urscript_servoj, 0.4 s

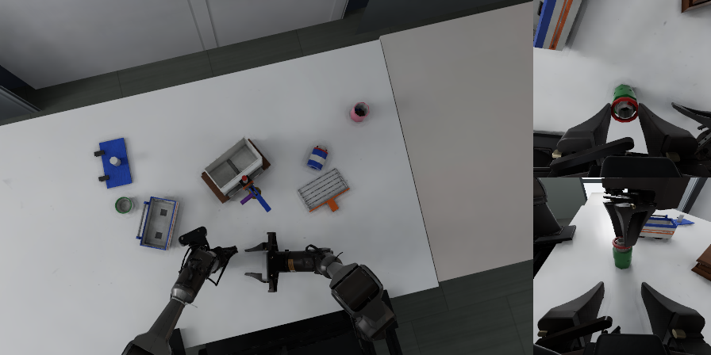R joints 32 109 -27 -56 -55 12, 221 -7 46, 17 86 -48, 98 -21 -2, 61. L joints -41 100 -65 -2 58 -53, 249 96 76, 0 -1 -100, 19 -98 1, 45. Camera 237 -64 1499, 15 -3 -99, -22 -98 0
servoj([0.5628, 1.9102, -0.4681, -0.9778, -0.9638, 0.2028]) # right
rq_move(99) # right
servoj([-0.7108, 1.7395, -1.1270, -0.0270, 1.0070, -0.9173]) # left
rq_move(140) # left

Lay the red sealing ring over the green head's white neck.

rq_move(98) # right
servoj([-0.7109, 1.7354, -1.1069, -0.0301, 0.9843, -0.9169]) # left
rq_move(152) # left
